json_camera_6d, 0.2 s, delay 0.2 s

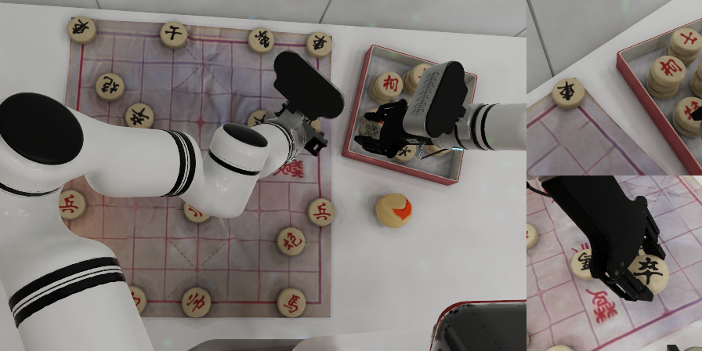R 168 -74 829, -55 -7 83, 42 -88 21, 36. L 69 -79 828, 25 -19 95, 71 71 -5, 45. Camera 870, 11 -17 -98
{"right": {"position": [0.168, -0.074, 0.829], "rotation": [-0.720, -0.463, -0.517, 0.418, -0.884, 0.209], "gripper": 0.036}, "left": {"position": [0.069, -0.079, 0.828], "rotation": [0.662, -0.681, -0.312, 0.706, 0.707, -0.046], "gripper": 0.045}}

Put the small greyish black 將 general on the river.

{"right": {"position": [0.122, -0.057, 0.825], "rotation": [-0.725, -0.449, -0.523, 0.405, -0.891, 0.205], "gripper": 0.030}, "left": {"position": [0.018, -0.086, 0.828], "rotation": [0.659, -0.684, -0.313, 0.709, 0.704, -0.046], "gripper": 0.038}}
